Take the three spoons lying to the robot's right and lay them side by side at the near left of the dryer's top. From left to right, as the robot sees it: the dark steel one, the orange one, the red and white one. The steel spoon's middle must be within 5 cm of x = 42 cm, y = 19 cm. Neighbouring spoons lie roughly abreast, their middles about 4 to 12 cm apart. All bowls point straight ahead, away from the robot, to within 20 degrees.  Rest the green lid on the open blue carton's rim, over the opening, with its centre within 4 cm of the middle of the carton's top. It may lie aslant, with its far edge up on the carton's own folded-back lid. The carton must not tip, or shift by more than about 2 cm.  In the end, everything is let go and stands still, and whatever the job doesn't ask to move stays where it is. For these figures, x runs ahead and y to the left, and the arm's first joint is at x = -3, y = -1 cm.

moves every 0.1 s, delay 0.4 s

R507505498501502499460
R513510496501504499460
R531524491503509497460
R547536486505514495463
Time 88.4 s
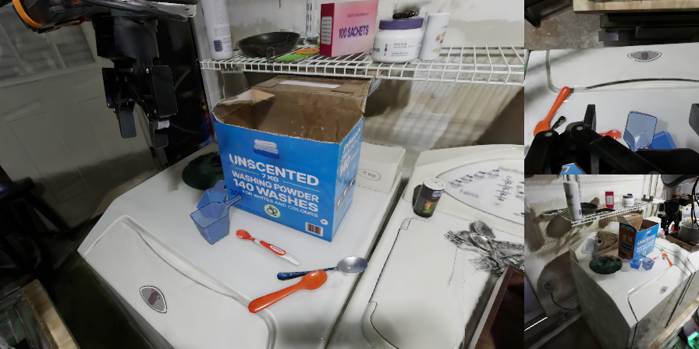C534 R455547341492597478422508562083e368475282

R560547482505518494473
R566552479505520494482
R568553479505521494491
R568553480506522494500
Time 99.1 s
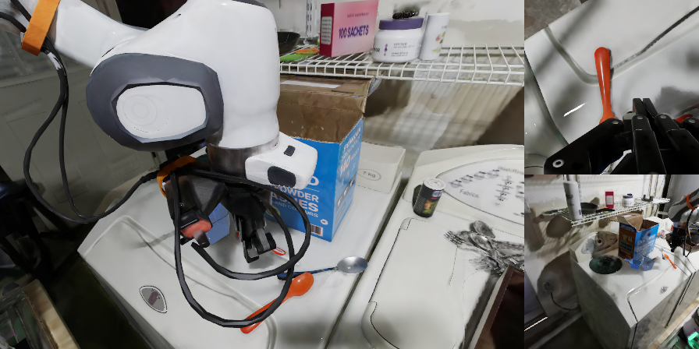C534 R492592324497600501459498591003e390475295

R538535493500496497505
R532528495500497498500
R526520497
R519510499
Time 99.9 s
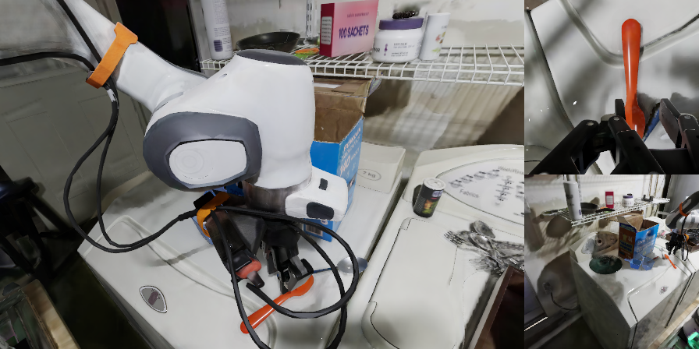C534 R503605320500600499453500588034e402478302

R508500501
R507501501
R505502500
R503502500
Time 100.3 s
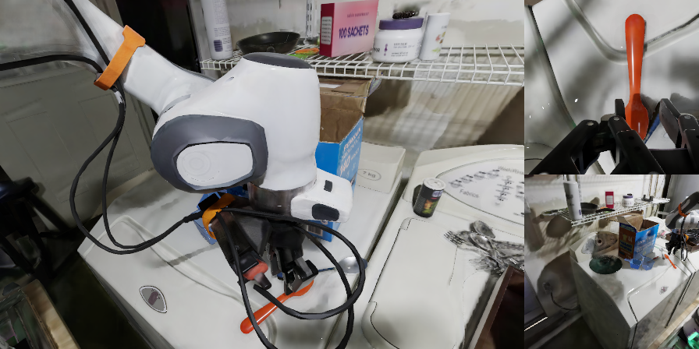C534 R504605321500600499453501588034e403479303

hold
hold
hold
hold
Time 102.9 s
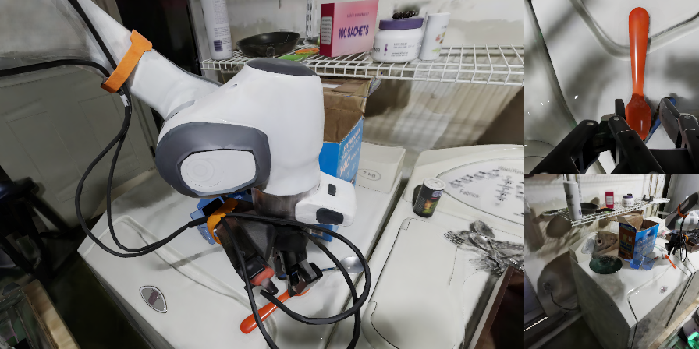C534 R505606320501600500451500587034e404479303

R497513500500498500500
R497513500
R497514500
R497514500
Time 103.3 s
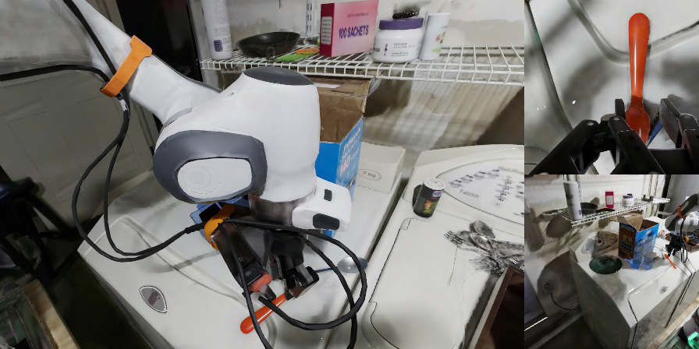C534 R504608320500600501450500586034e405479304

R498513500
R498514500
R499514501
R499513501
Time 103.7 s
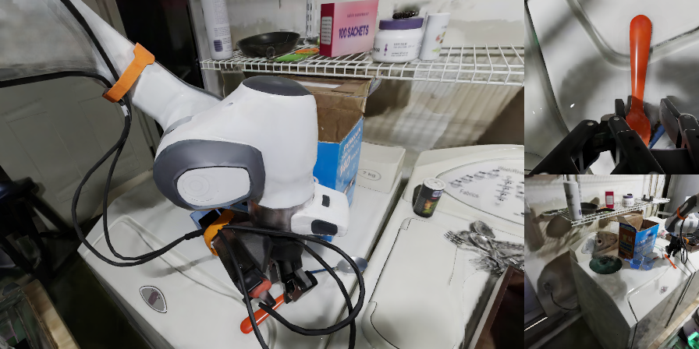C534 R503611320500600501448500586034e406480304

R499513501
R499513501
R499513501
R499513501
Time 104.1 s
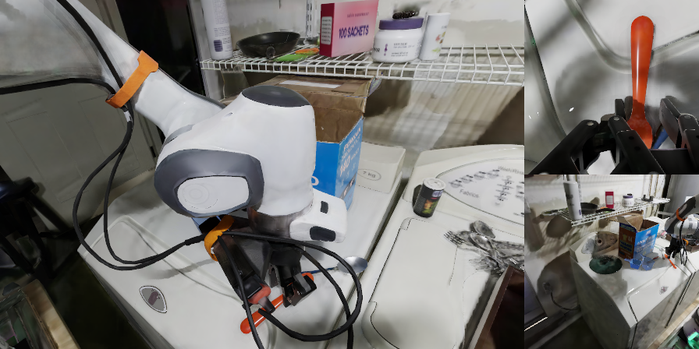C534 R503613320500600501448500586034e407480305

R499512502
R499512502
R499512502
R499512501
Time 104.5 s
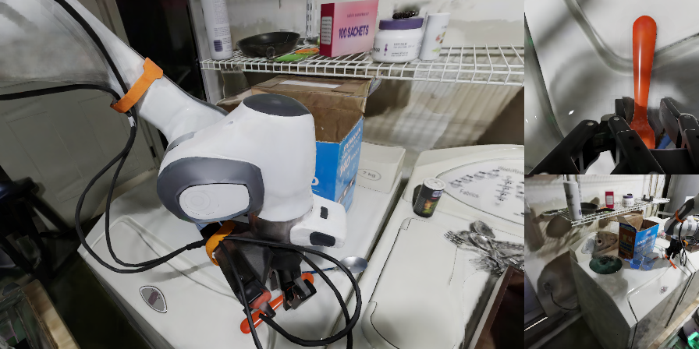C534 R503615320500600501448500586034e408481306

R499512501
R499512501
R500500500
hold
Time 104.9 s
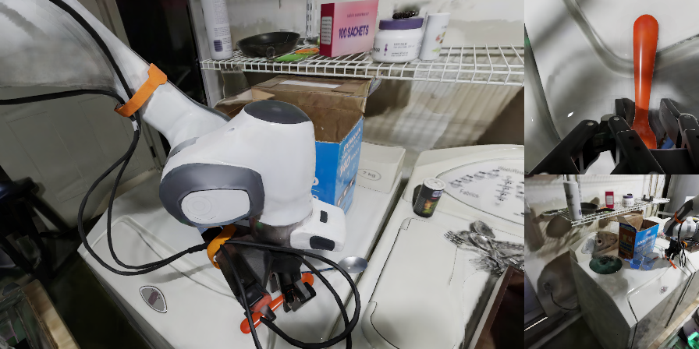C534 R503617320500600500448500586034e409481306

hold
hold
R500499500
R500498501
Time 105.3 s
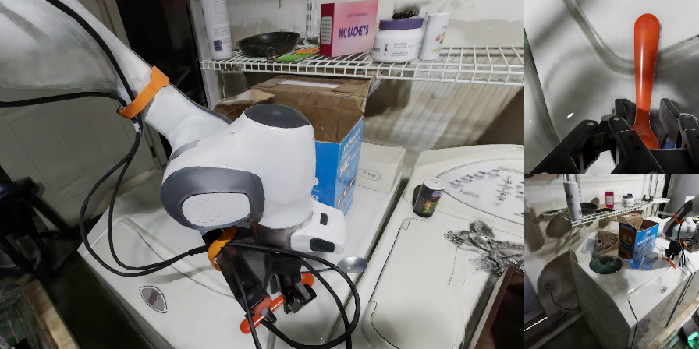C534 R503618320500600501448500586034e409482307

hold
hold
hold
hold
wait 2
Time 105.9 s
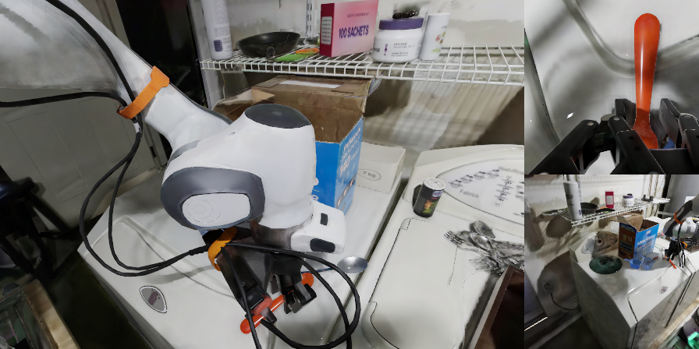C534 R503618320500600501448499586034e409482306

hold
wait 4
R498501499
R498501500
hold
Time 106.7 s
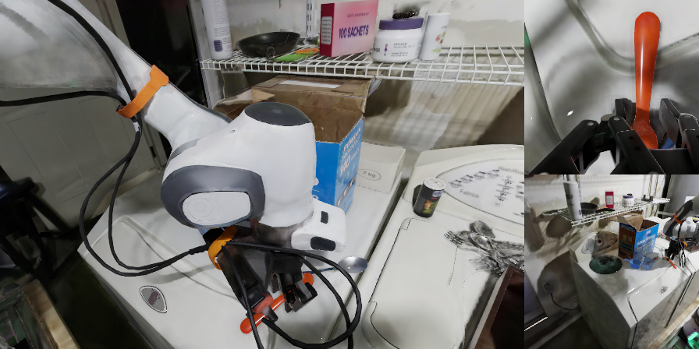C534 R503617320501600501448500585034e409481306

R498501500
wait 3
R498500500500501501465
R498500500500501501465
R499500500500500500469
R500500500500500500478
R500500500500500500485
R500500500500500500485
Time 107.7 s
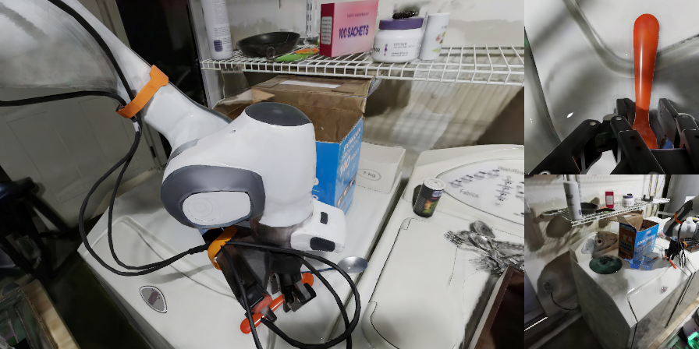C534 R503617320500600500448499586022e409481306

R500500500500500500485
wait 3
R500494500
R500487500
R500466500
R500446501
R496427506
R491416510501499499490
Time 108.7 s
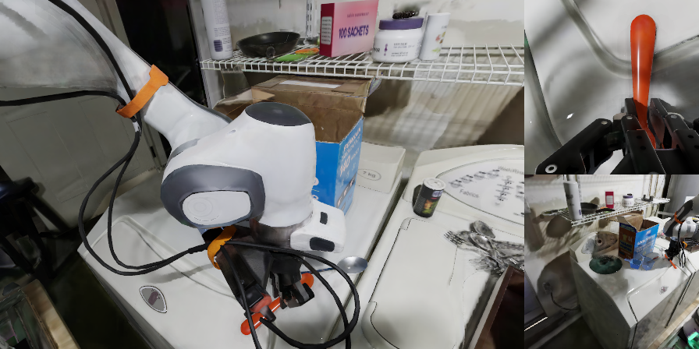C534 R503617320500600500448500586015e408481305

R472430527501497499490
R455448543501495499490
R441472556501493500490
R432490562501492500490
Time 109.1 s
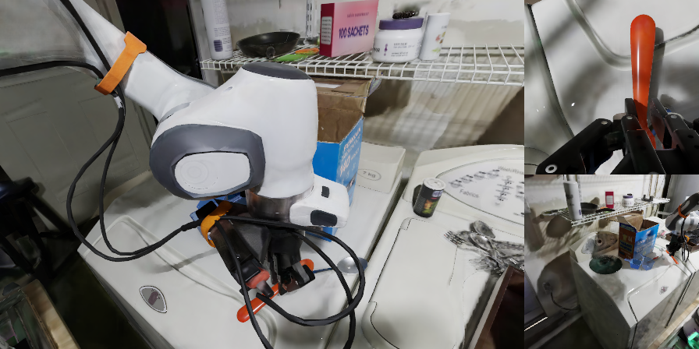C534 R502600320499600500448500586015e400478301

R429500562500492500490
R429502559500492500490
R431501558501492500490
R433500558501492500490
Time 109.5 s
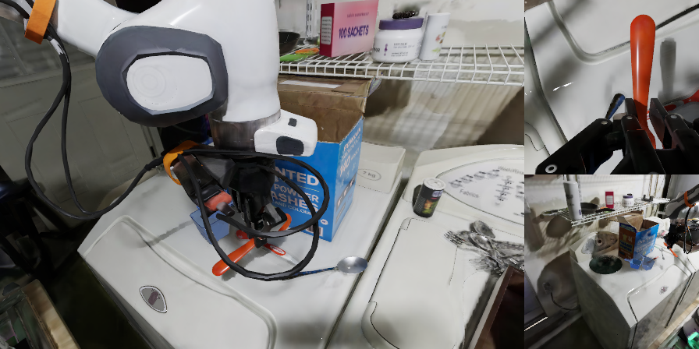C534 R489586335500600500443500583015e387475294

R433499558502492500490
R433499559502492500490
R432500561502493501490
R431500562503493501490
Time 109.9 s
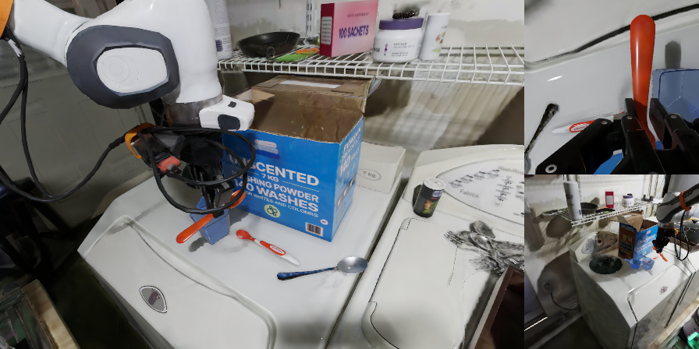C534 R469587353499600499437501577015e379474292

R431500563503493502490
R432500563503493502490
R433502563503493502490
R435503565503493502490
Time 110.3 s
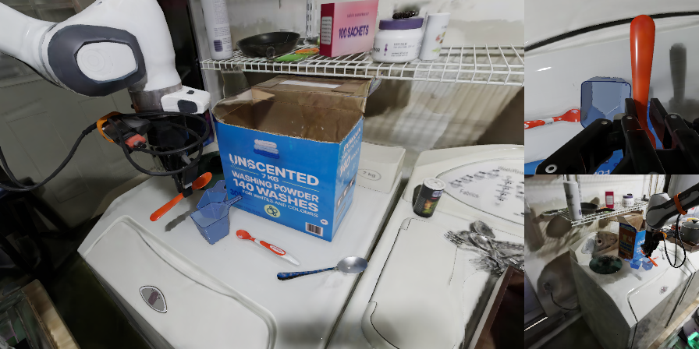C534 R450587371501600498430502572015e375474291

R440516565503494502490
R444529565502494503490
R460552553502496504490
R473569541502498504490
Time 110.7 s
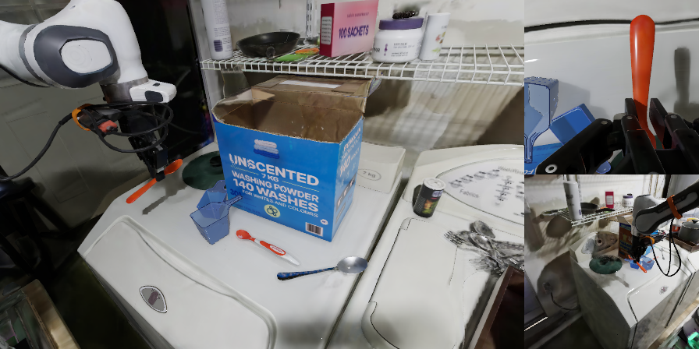C534 R430586387502600498425503566015e374474294

R486572529502500504490
R493569520502500503490
R496552515
R498536512
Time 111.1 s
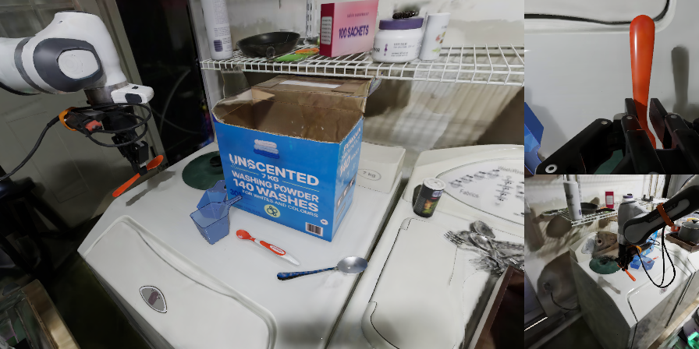C534 R415595400502600499421503561015e377474302

R498521511
R499513510
R499508509
R499507509
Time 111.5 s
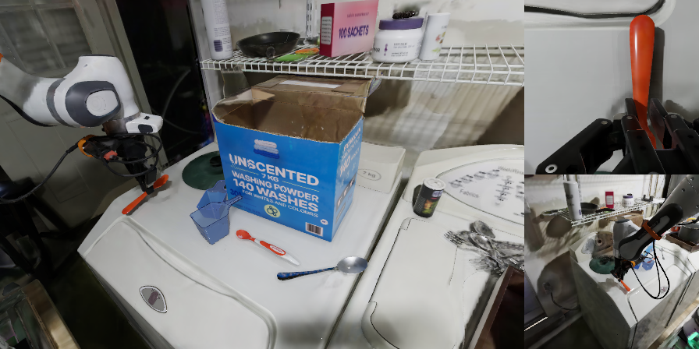C534 R414612402500600498421501561015e383476313

R499506509
R499506508
R499506508
R499506508
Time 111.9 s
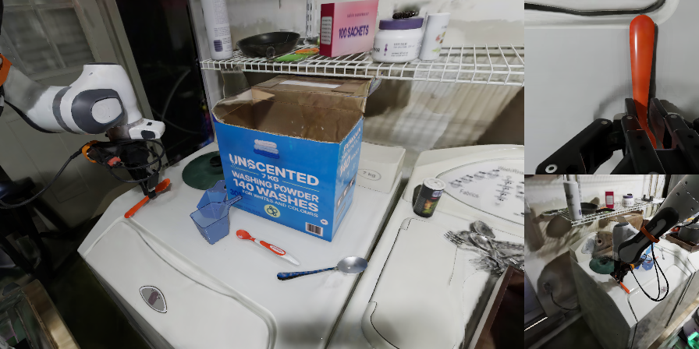C534 R414614403500600499421501561015e385477315

R498506507
R498505505
R499504503
R501502502
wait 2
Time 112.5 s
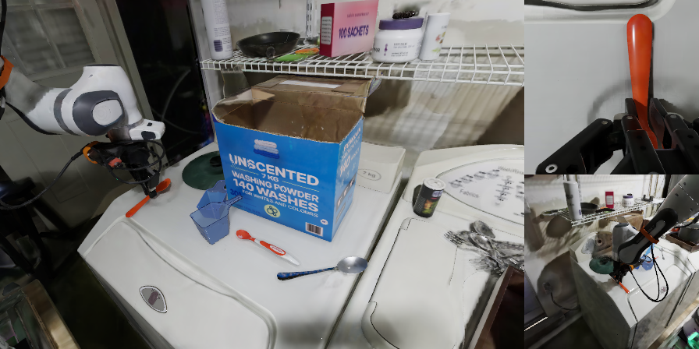C534 R414615404500600500421500561015e385477316

R501500500500500501487
R500500499499500501489
R500500499499500501489
R500500498499500501523
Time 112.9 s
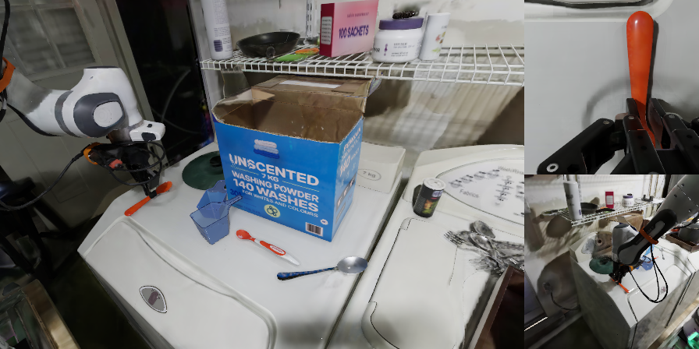C534 R414615405500600501421499561011e385477316

R500500498499500501524
R500501497499500501524
R500500497499500501515
R500499498499500500506
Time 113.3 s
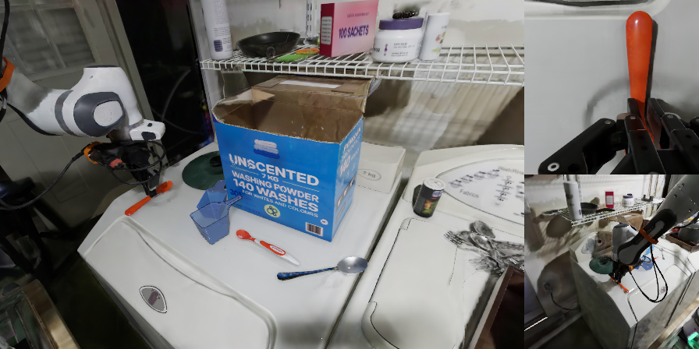C534 R414615406500600501421499561010e385477317

R500497499
R499497499
R499497499
R499497499
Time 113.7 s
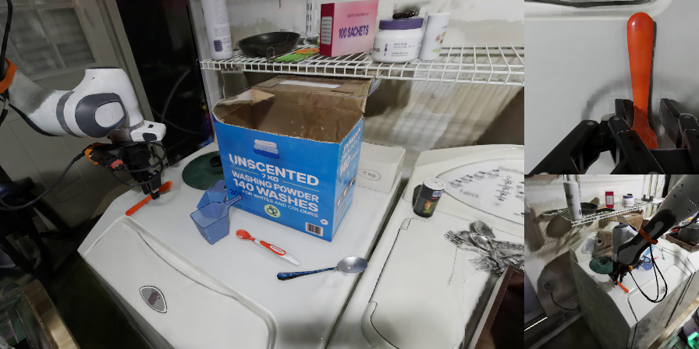C534 R414616405500600501421499561034e386477317

R499497499
R499497499
R500498499
R500498499
R500498499
R500491499
R500484499
R502462497
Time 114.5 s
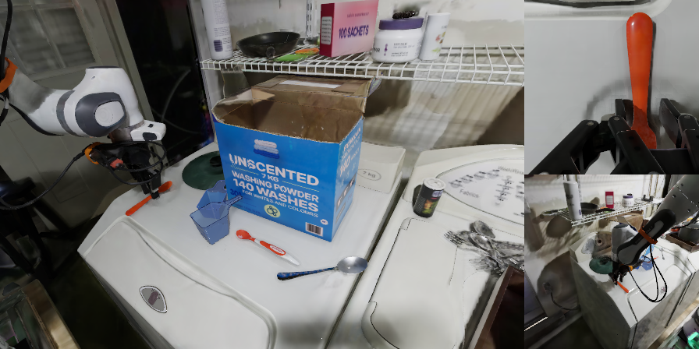C534 R414616405500600500421500561034e386477317

R504442496
R517430487502503500500
R529425478502505501500
R548444464503508501500
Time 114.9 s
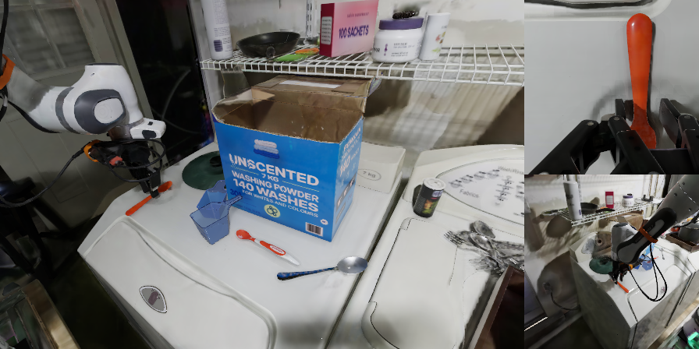C534 R414612405500600499421501561034e384476314

R563464454503511501500
R571486449503513501500
R573500447503514501500
R572507446502514500500
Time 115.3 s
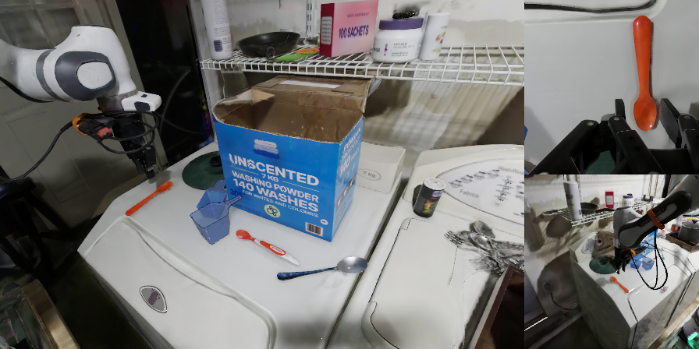C534 R421591400502600499425502566034e379474303

R572508447502514500500
R574506449503514498500
R576506450503514498500
R579506452503514497500
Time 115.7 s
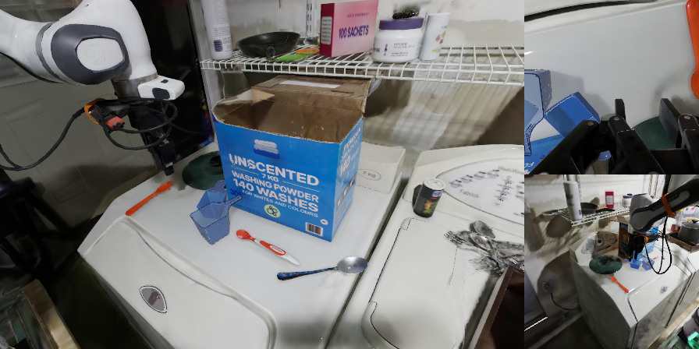C534 R440586387501600501435500576034e377474296

R582506454503514497500
R584507456503514497500
R586509456502514497500
R588510457502514497500
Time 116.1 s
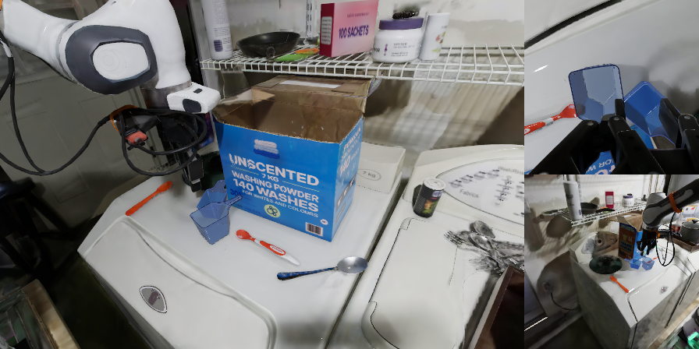C534 R463586367501600502451498587034e380474295

R589511457502514497500
R589513458503514498500
R589514458503514498500
R583527464503512498500
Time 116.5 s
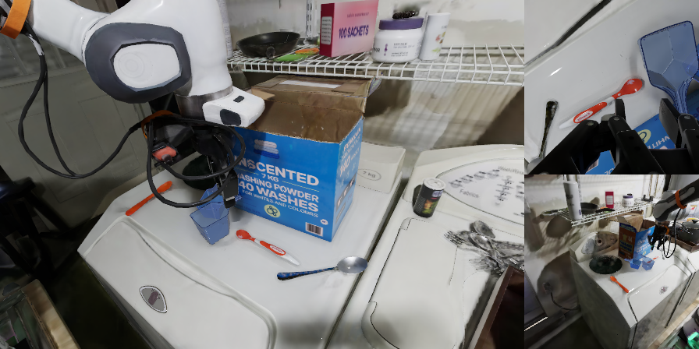C534 R485585351503600504466497594034e386474296

R577540468502511498500
R559551482501507499500
R544557492501504499500
R530549499
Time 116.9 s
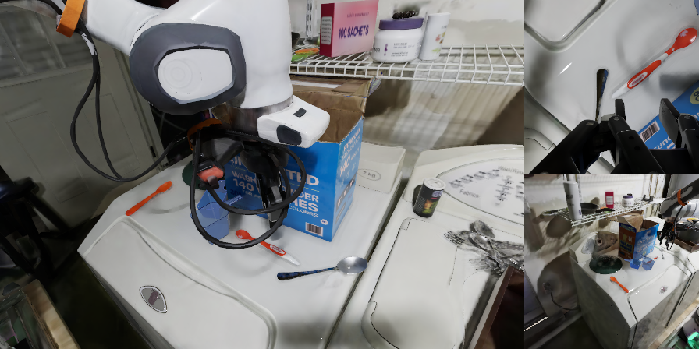C534 R506586337505600506482495598034e397477301

R522538502
R517523501501499497500
R515513501501498497500
R513508501502498497500
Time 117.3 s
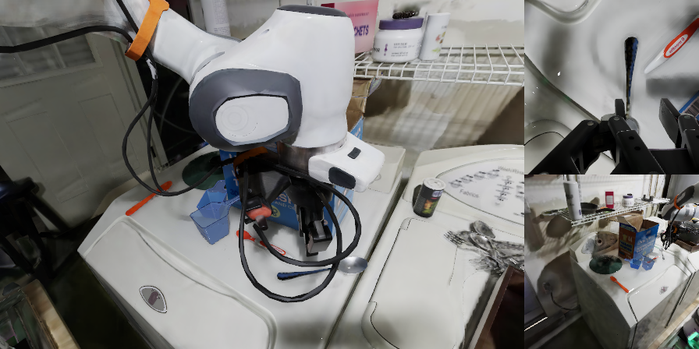C534 R517597332504600506489495599034e408481306

R512507501502499497500
R511508500502499497500
R510509500501499497500
R509509499
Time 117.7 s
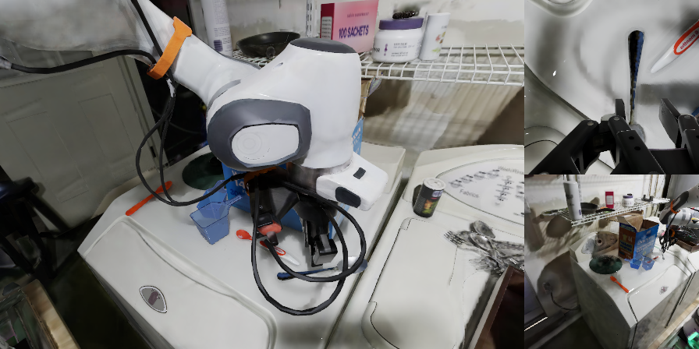C534 R519603332504600505490495599034e412483309

R506507499
R503504499
hold
hold
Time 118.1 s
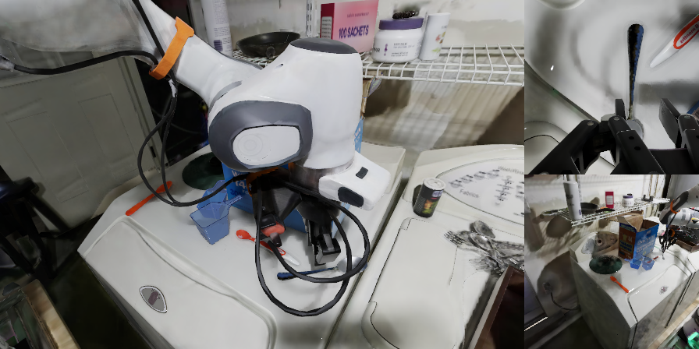C534 R521604332506600506489495599034e413484309

R500498501
R500498501
hold
hold
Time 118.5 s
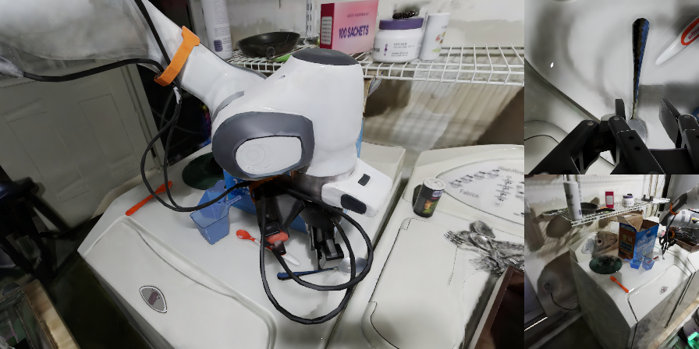C534 R522605332506600506489495599034e414485310

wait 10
R499502500
R499505500
R499507500
R500510500
R500513500
R501514501
R502514501
R503514501
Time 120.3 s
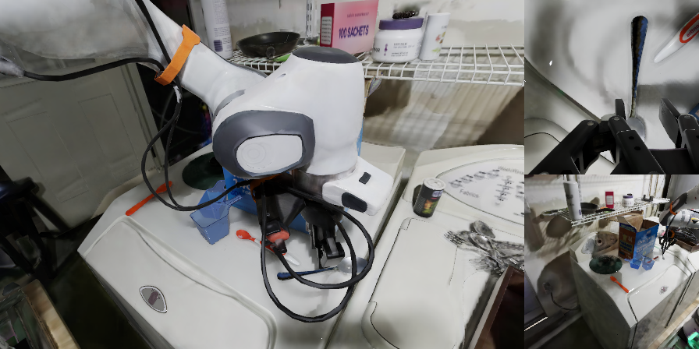C534 R522605332506600506489495599034e414485310

R504513501
R505514501
R505514501
R506513500
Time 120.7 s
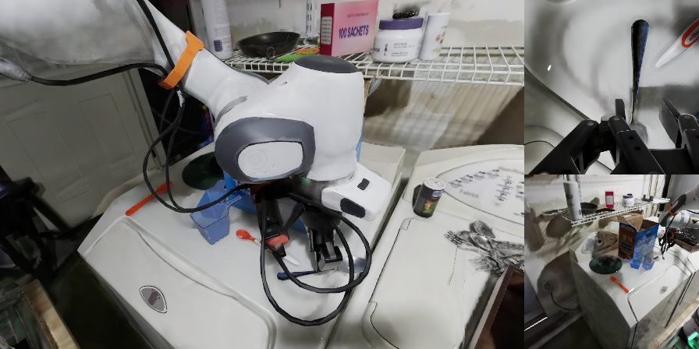C534 R521608332505600506489495599034e416485310

R506514500
R506514501
R505513501
R505513501
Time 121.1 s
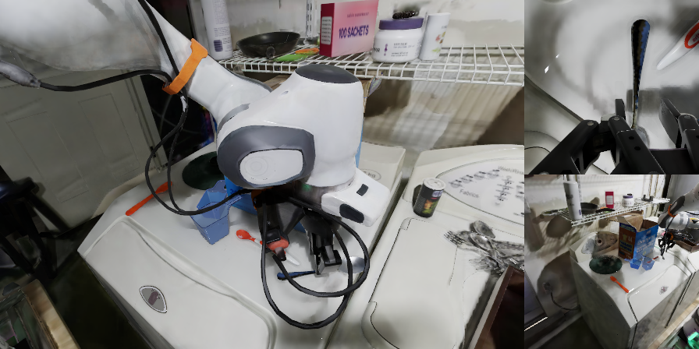C534 R521610333505600506490495599034e417486311

R505514501
R505513500
R505513500
R505512500
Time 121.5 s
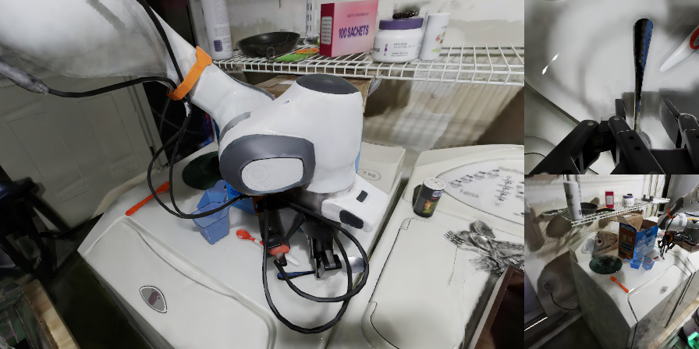C534 R522613333505600506490495599034e418487312

R505512500
R505511500
R504511500
R504511500
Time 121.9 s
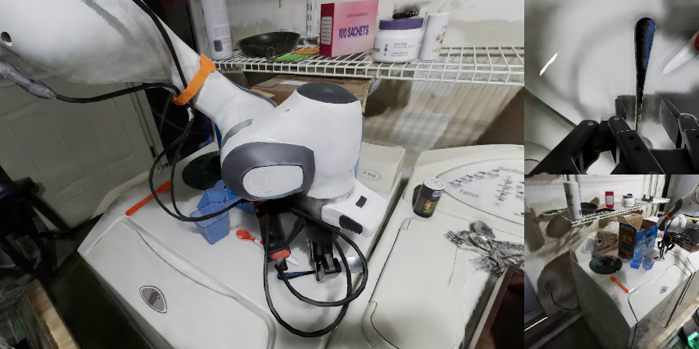C534 R522615333505600506490495599034e419488312

R504511500
R504512500
R504514500
R503516500
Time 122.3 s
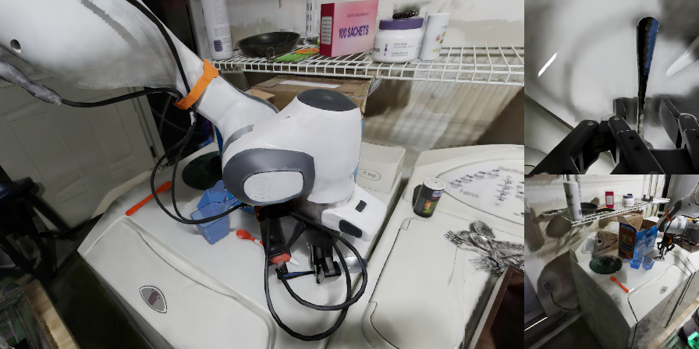C534 R522617333505600506490495599034e420489313

R500500500500500500500
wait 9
R502500500500499499466
R504501500500498499466
R503501500500498499469
R503502500500498499479
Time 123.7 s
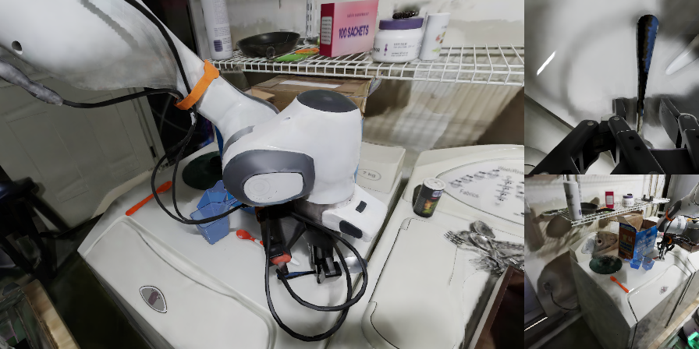C534 R522617333505600506490494599034e420489313

R503502500500499499488
R503502500500499499494
R503502500500499499495
R503502500500499499495
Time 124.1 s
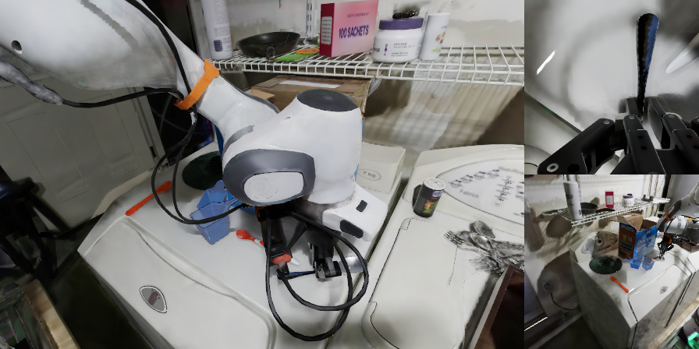C534 R522617333506600506489494599006e420489313

R503502500
R503502500
R503502500
R503502500
R503502500
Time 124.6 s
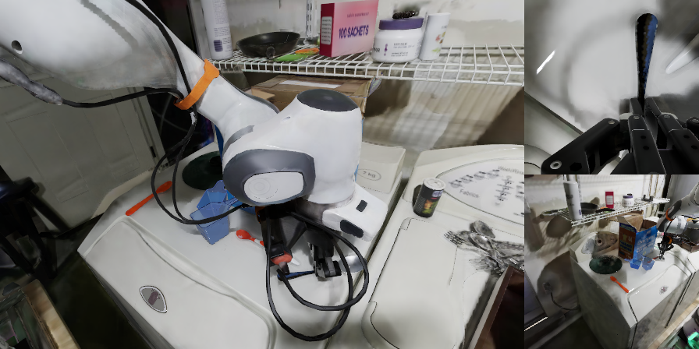C534 R522617333506600506489494599005e420489313

R502502500
R501502500
hold
hold
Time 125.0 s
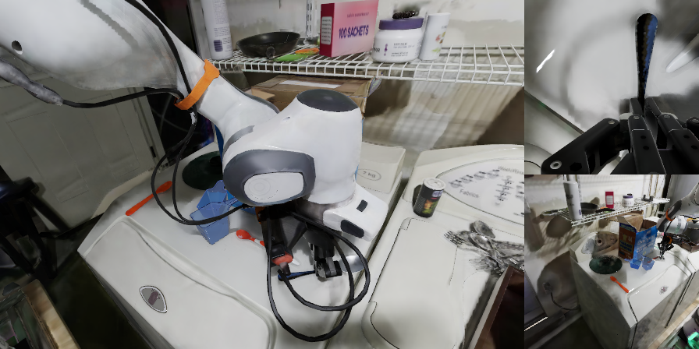C534 R523617333506600507488494599005e420489313

R500495499
R500489499
R498468498
R497447496
R487425497500499501495
R476410496499498502495
R451418504499496502495
R429433513498493502495
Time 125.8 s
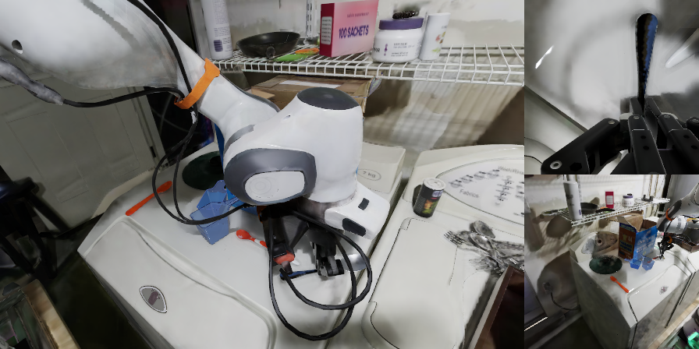C534 R525614333508599507488494599005e418487311

R410457521498491503495
R398475525498489503495
R393486525498489503495
R394489523498488503495
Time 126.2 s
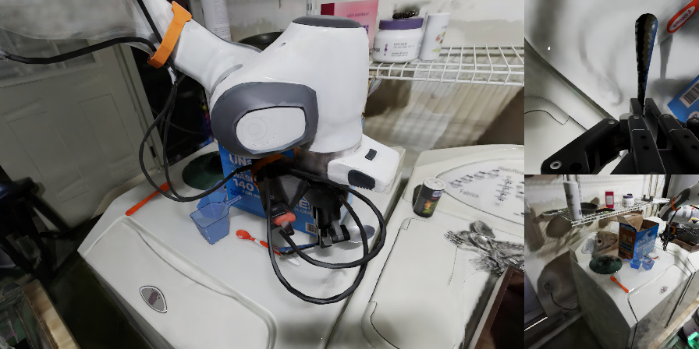C534 R521592335509599508482494598005e408481306

R397490523499488502495
R400489524499488501495
R403490526499488500495
R405491528498488500495
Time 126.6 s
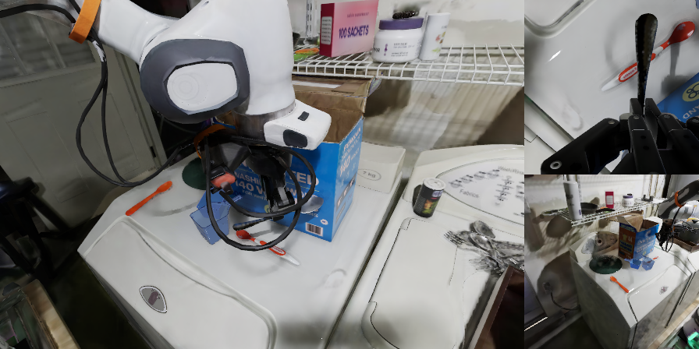C534 R497588347505600508468494595005e392476300

R409492531498489499495
R412493533498489499495
R416494536499489500495
R420495539499489500495
